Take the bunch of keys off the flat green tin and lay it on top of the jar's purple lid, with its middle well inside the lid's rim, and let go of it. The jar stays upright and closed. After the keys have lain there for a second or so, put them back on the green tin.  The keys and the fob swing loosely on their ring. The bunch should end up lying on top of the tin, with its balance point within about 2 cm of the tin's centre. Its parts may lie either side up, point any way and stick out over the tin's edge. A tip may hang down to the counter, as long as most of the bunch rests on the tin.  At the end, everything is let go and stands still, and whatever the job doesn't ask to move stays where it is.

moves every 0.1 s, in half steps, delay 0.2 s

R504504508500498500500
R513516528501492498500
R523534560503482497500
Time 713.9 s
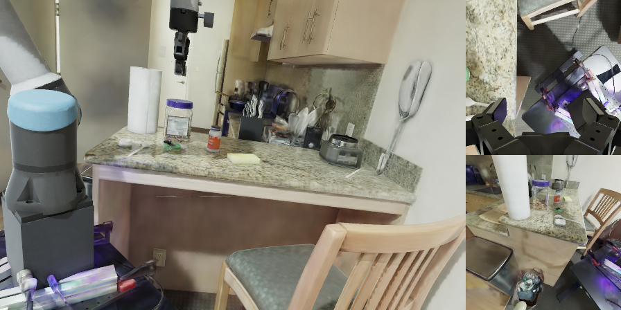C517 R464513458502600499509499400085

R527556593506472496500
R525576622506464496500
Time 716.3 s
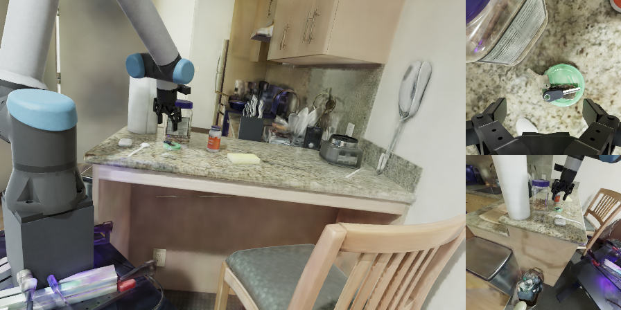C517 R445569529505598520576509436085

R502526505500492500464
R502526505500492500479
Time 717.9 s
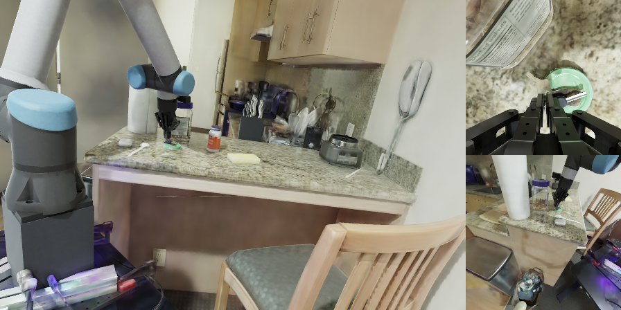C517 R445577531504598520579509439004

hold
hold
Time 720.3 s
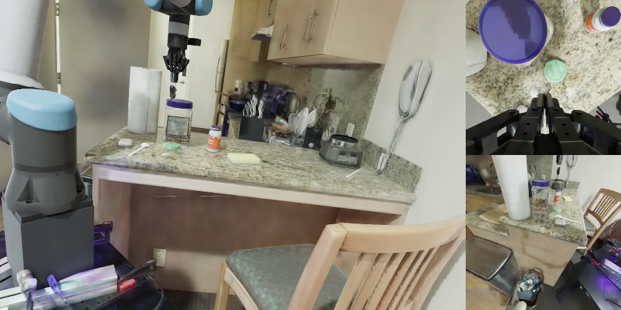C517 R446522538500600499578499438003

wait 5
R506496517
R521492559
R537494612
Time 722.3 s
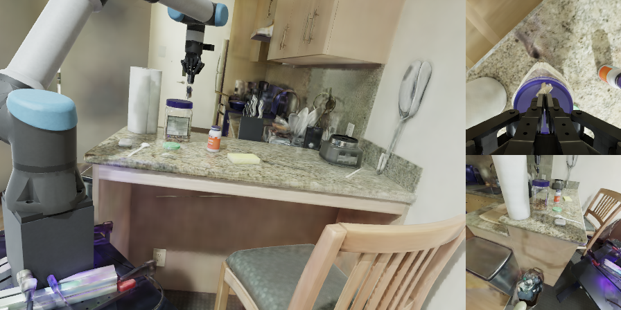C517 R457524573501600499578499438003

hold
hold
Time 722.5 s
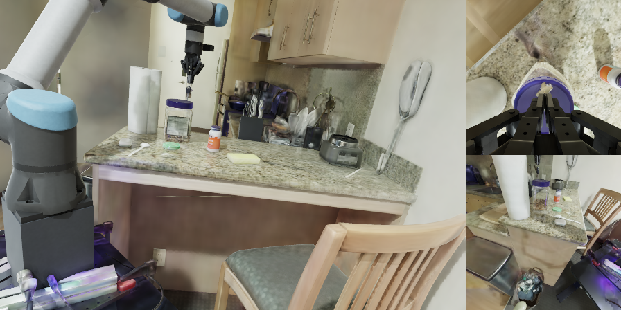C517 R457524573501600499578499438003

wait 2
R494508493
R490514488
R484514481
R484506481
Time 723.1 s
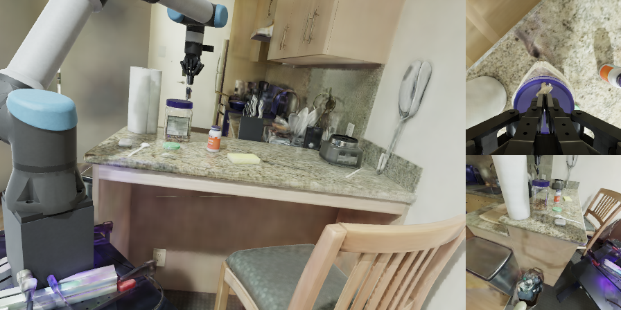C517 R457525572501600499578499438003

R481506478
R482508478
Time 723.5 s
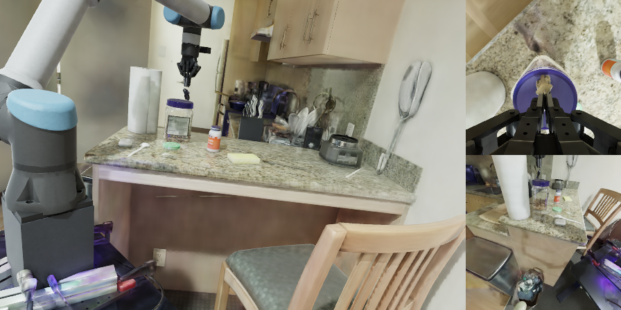C517 R454527569501600499578499438003

R482506478
R484504481
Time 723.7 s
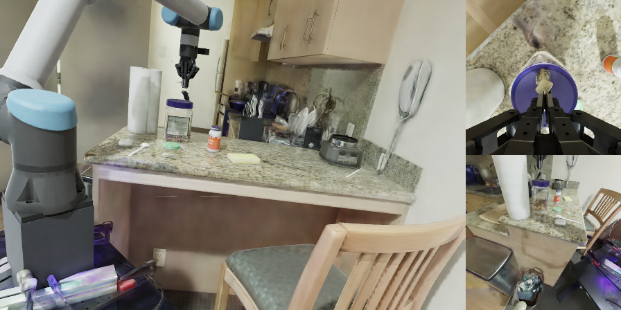C517 R452529566500600498578499438003

R484506481
R484506481
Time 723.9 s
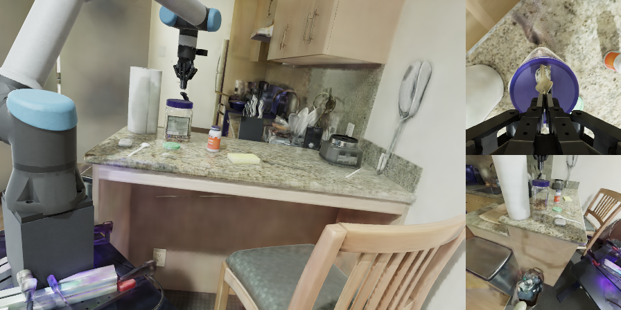C517 R451530565500600498578499438003

R484508481
R485508482
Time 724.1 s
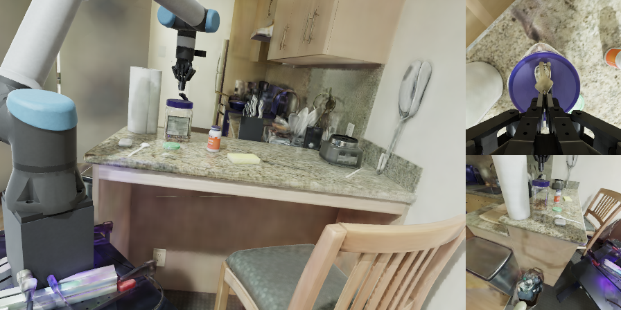C517 R449531563500600498578499438003

R485510484
R488510487
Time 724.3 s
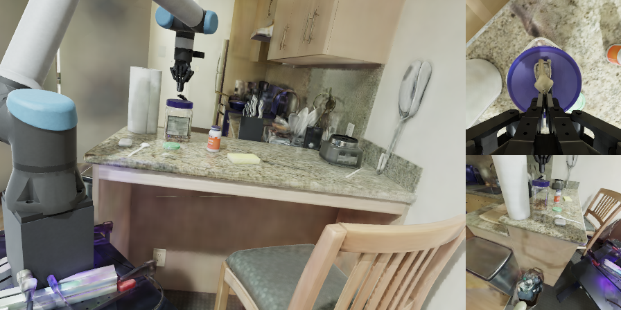C517 R448533561500600498578499438003

R490504492
R494502493
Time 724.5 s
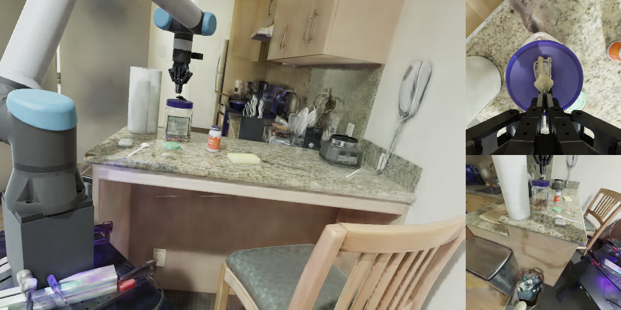C517 R447535559500600498578499438003

R494502493
R496504494
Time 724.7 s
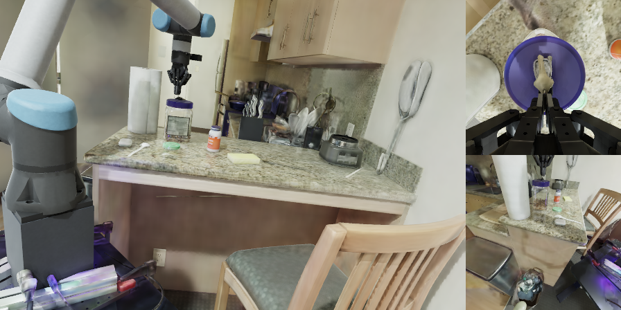C517 R446536559500600498578499438003

R496500499
R498496499503500499523
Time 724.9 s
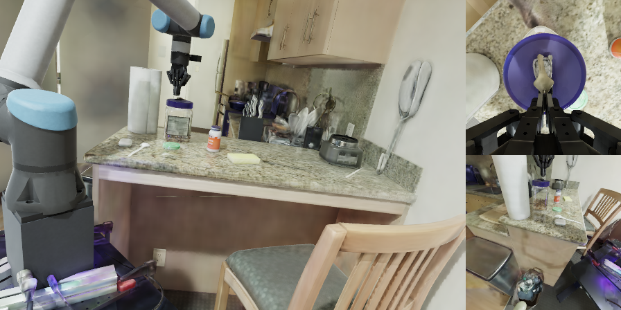C517 R446537558500600498578499438003

R498494499503500499523
R498492499503500499522
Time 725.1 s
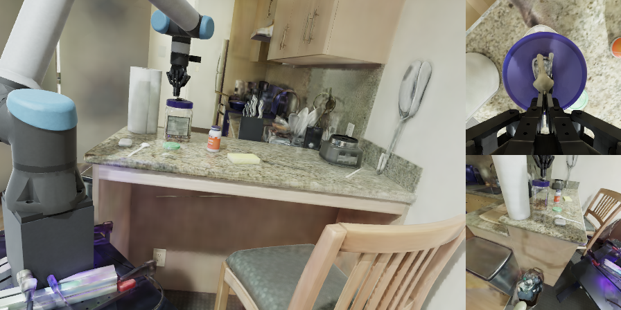C517 R446537558500600498578499438003

R499492502503500499509
R499492502
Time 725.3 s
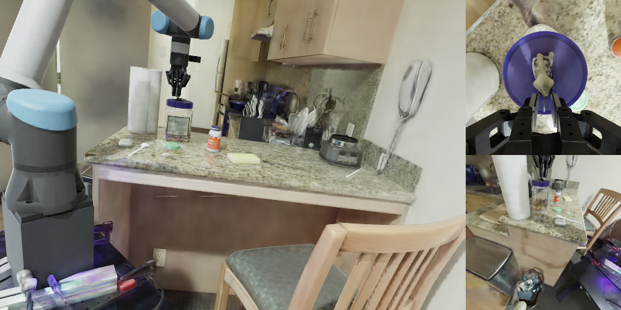C517 R446538558501600499578499438021

R500494500
R498496499
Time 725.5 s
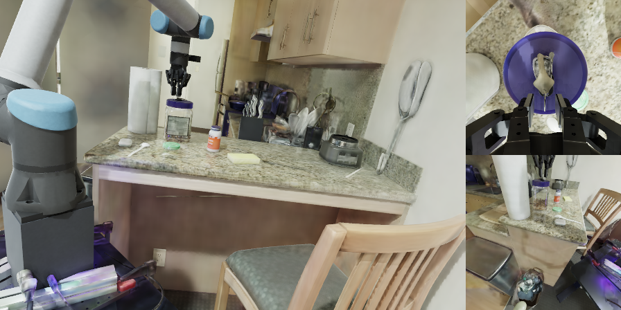C517 R445537558501600499578499438025

hold
hold
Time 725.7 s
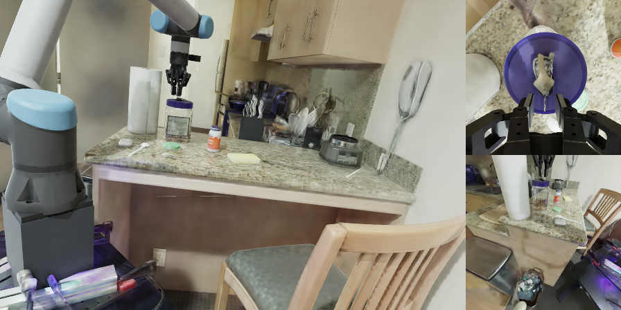C517 R445537558501600500578499438025

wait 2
R500492500500500500505
R500484500500500500505
R500464500
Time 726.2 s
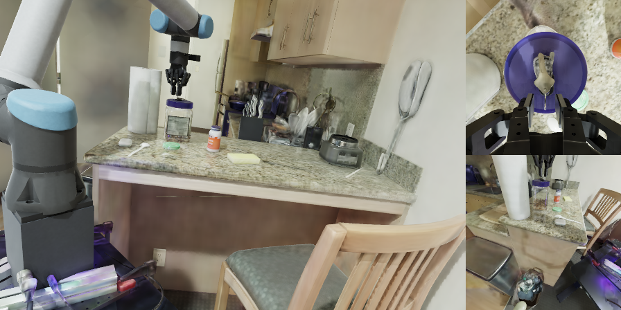C517 R445537558501600500578499438026

R502448501
R502458501
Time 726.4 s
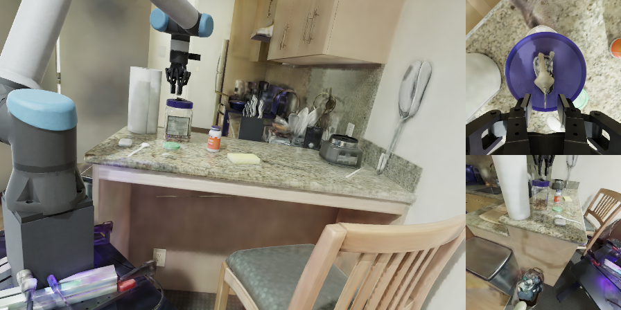C517 R445534558501600500578499438030

R502478501
hold
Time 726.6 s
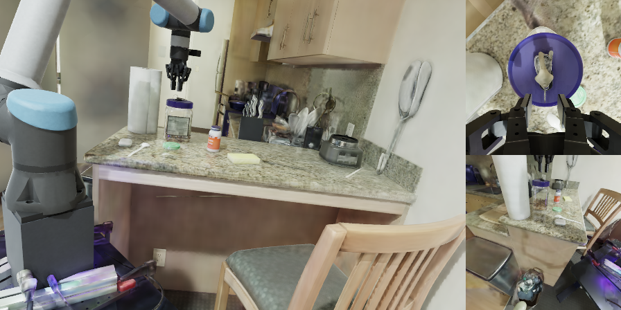C517 R445531558501600500578499438030

hold
hold
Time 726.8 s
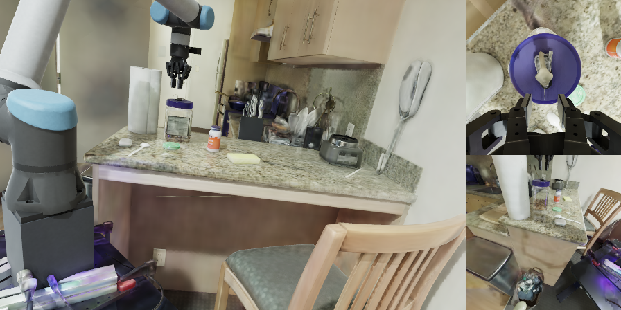C517 R445529558501600500578499438030

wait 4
R501510498
R499520497
R499528497
R499530497
R499532497
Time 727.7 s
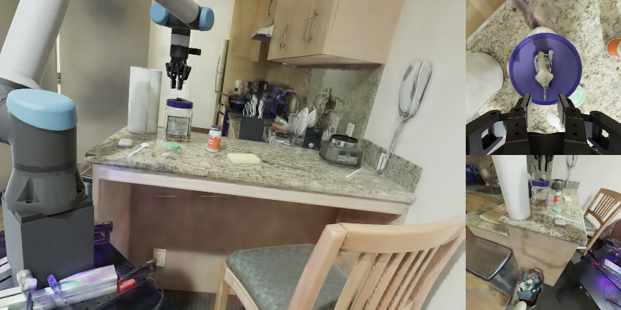C517 R445531558501600500578499438030

R499534497
R500532500
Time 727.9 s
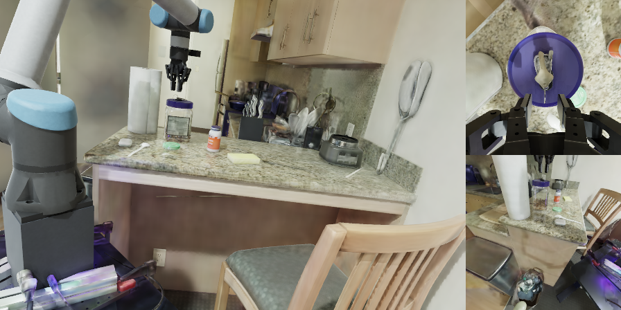C517 R445533558501600500578499438030

R500530500
R500526500
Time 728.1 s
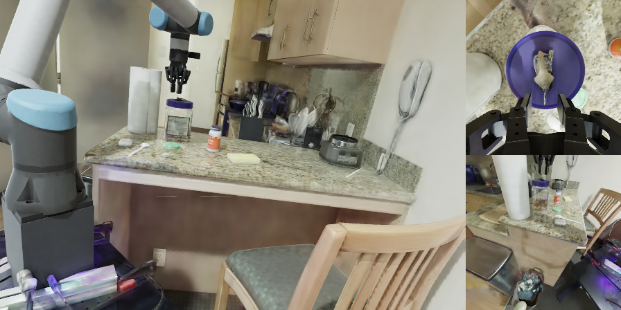C517 R445535558501600500578499438030

R500522500
R500516500497500501469
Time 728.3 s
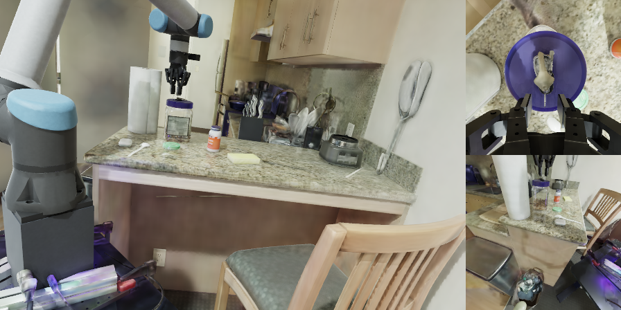C517 R445537558501600500578499438030

R500514500497500501469
R499512497497500501472
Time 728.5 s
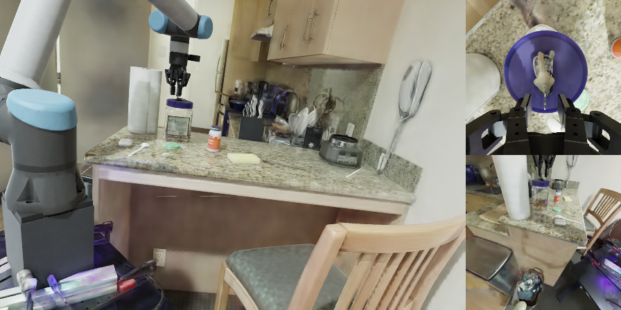C517 R445537558501600500578499438028

R500512500499500502488
R500510500
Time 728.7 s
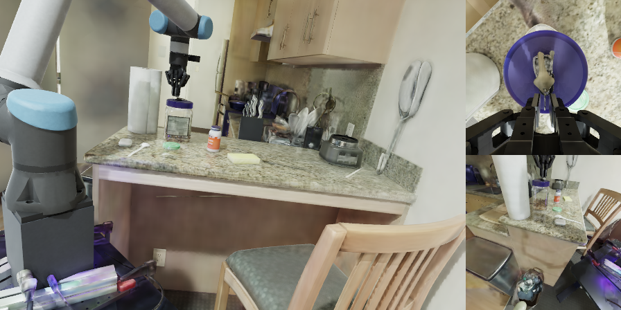C517 R445537558501600500578499438003

R500500500
R500500500500500500500
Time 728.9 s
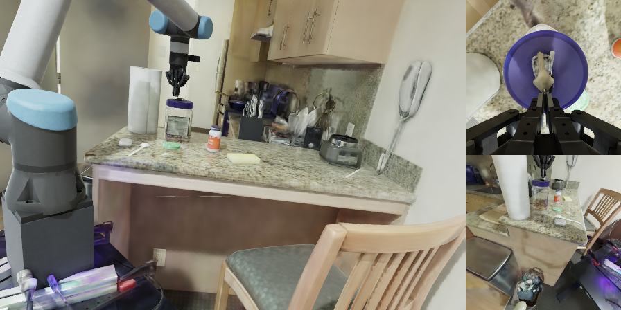C517 R445537558501600500578499438003

R501492498
R501496498
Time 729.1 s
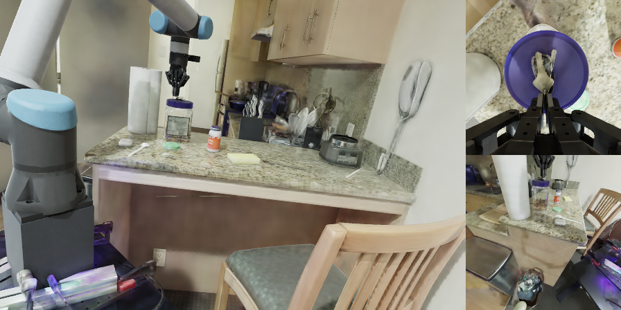C517 R445537558501600500579500438003

hold
hold
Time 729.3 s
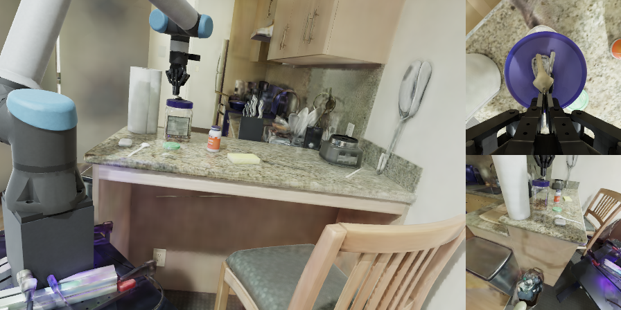C517 R445536558501600501578499438003

hold
hold
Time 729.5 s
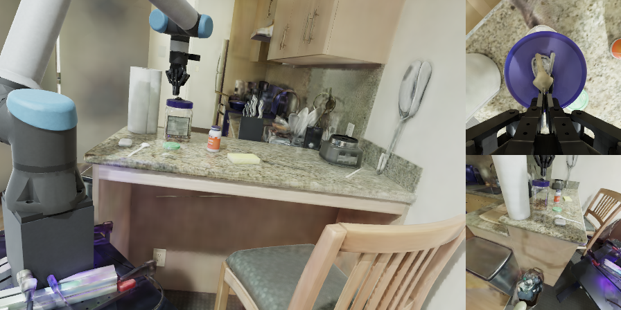C517 R445536558501600501578499438003

hold
hold
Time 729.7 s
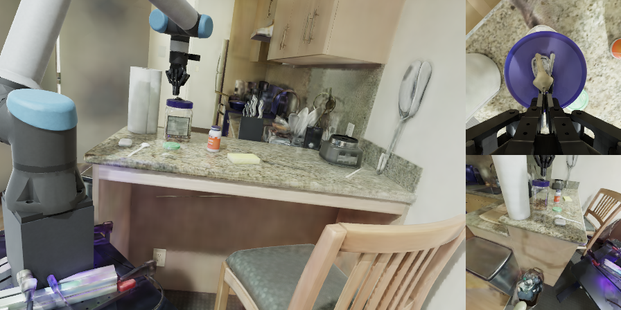C517 R445536558501600500578499438003

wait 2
R500490500
R500480500
R502458488
R507442477
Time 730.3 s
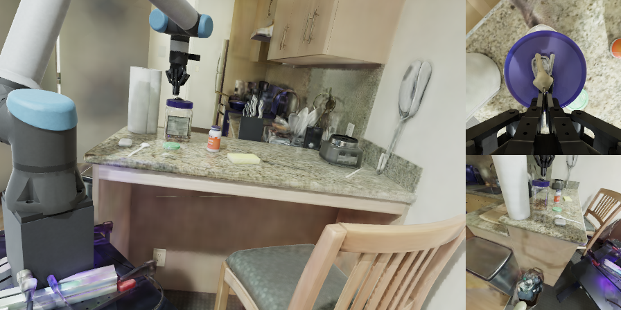C517 R445536558501600500578499438003

R513424454511500500497
R519418439519500501497
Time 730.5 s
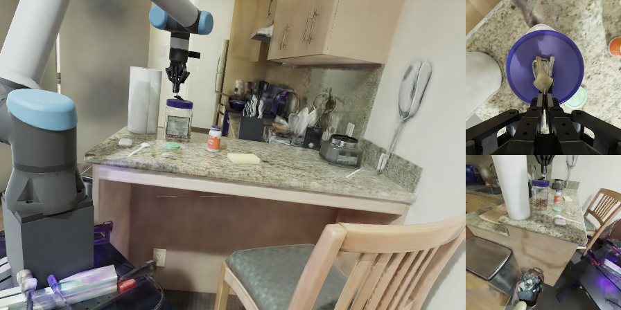C517 R445532557501600500578499438003

R522416425525500501497
R522418423525500503497
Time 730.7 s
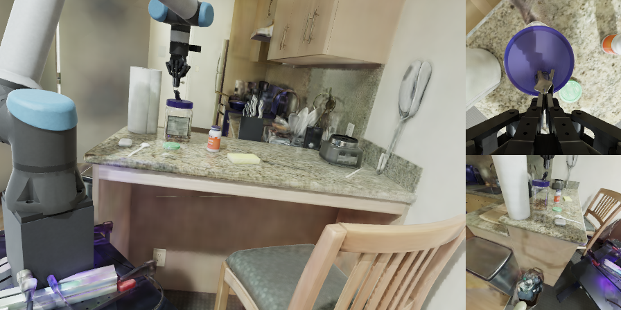C517 R446526552501600503579501438003

R523420421525502501497
R523420421527502502497
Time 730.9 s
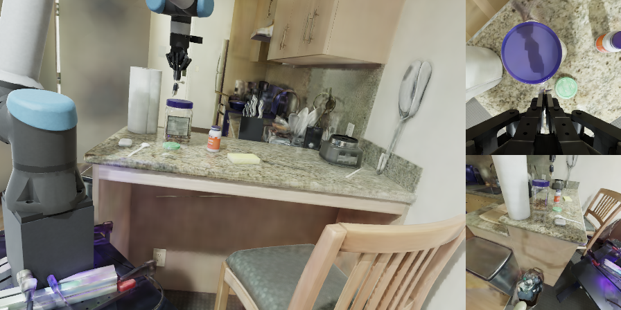C517 R448517544500599512579507439003

R516448451517502500497
R510476478508500501497
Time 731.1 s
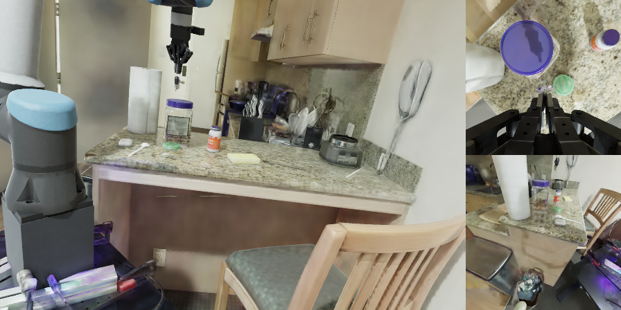C517 R449511538500598518578511439003

R506500502
R506502500
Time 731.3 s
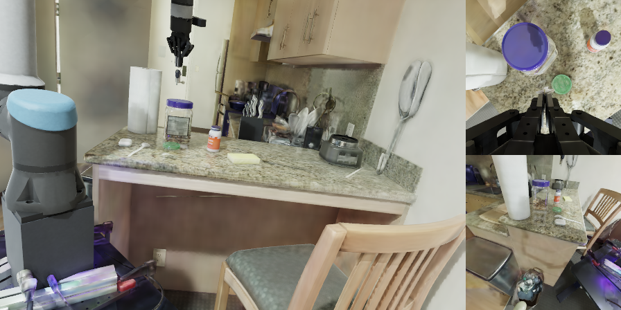C517 R450507534500597524578515439003

R506502502
R506502502
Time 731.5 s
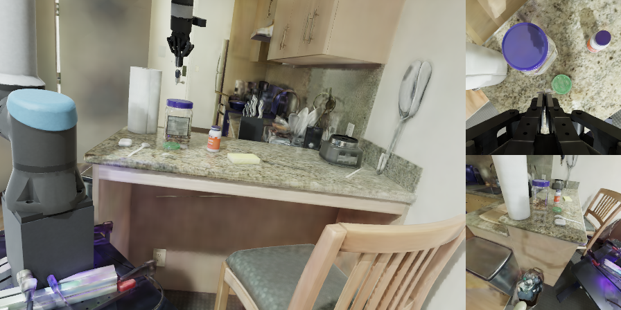C517 R450507534500597524578515439003

R504500501
hold
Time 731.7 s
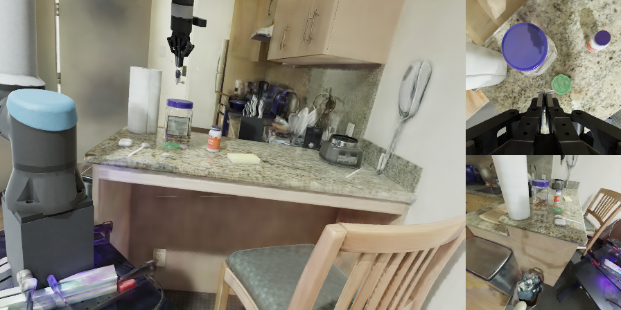C517 R450507534500597524578515439003

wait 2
R505516504
R518560515
R531620526
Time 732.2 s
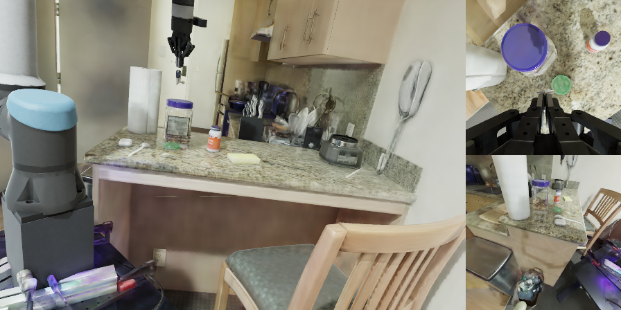C517 R451507534500597524578515439003

R540674530
R537704520
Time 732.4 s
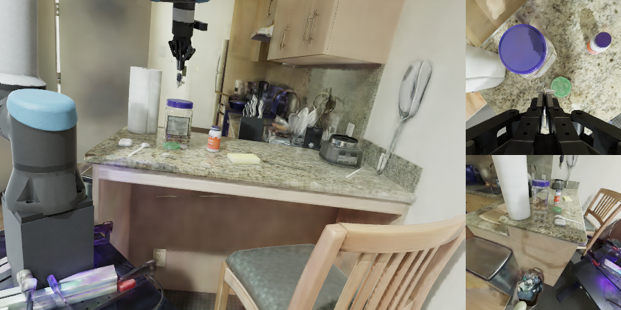C517 R452513536500597524578515439003

R528712506
R516696491
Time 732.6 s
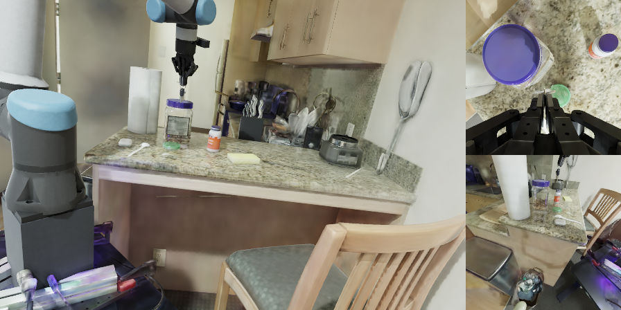C517 R457533539500597524578515439003

R506660483
R502604484
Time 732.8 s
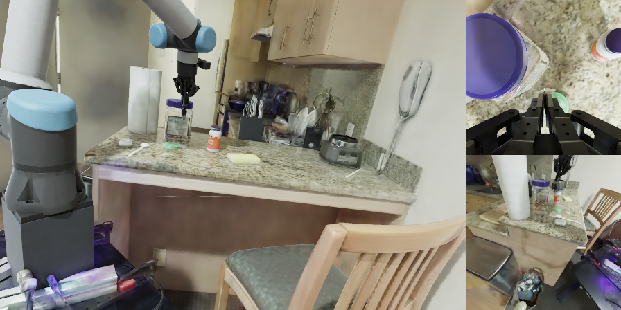C517 R458547539500597524578515439003

R499548491
R500514496
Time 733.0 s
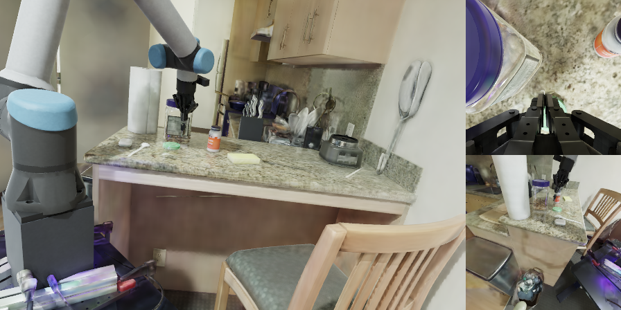C517 R459560538500597524578515439003

R499504497
R499504497
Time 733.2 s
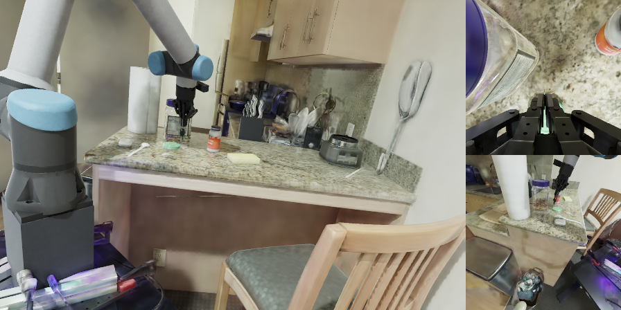C517 R459564537500597524578515439003

R497504497
R498504499
R498502499
hold
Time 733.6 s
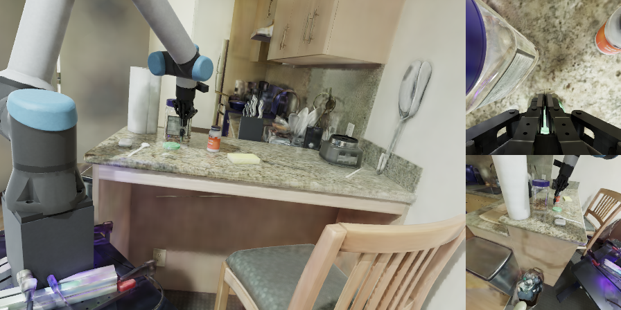C517 R459564537500597524578515439003

hold
hold
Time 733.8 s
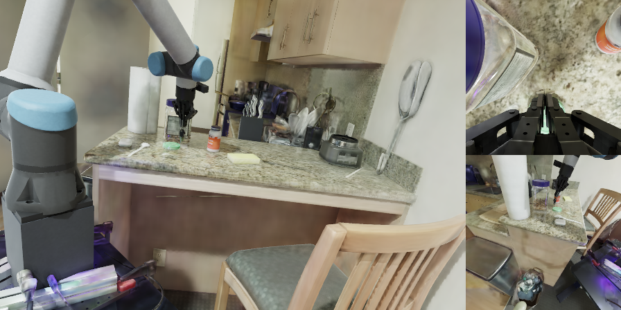C517 R459565537500597524578515439003

R494506493
R489512485
R482514478
R481510478
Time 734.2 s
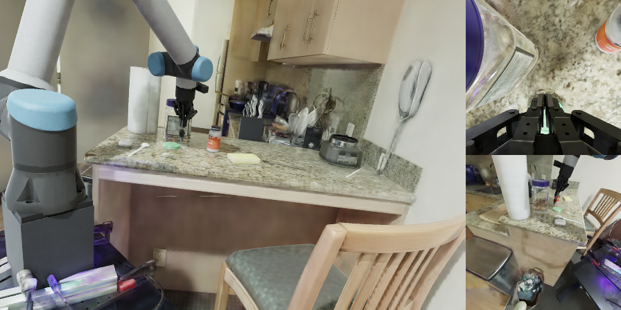C517 R458566536499597524578515439003

R481508478
R481506478
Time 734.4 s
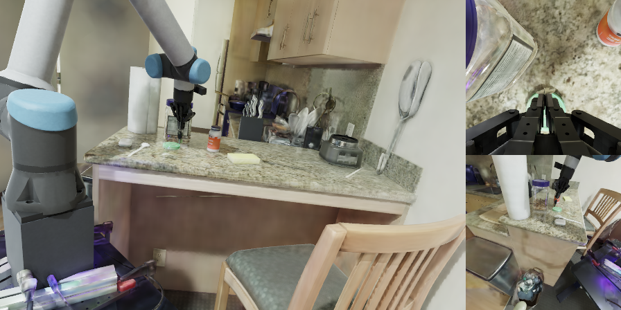C517 R457567534499597523578515439003

R481506478
R479508477
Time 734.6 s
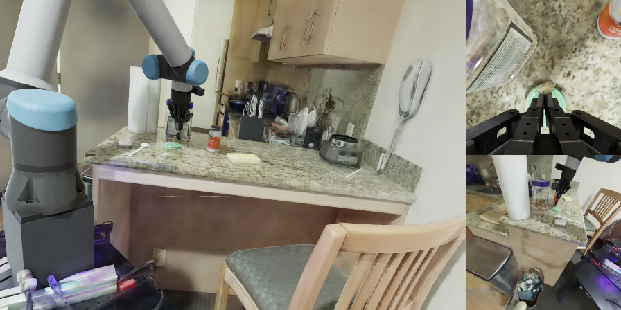C517 R455568532499597523578515439003

R481512478
R481512478
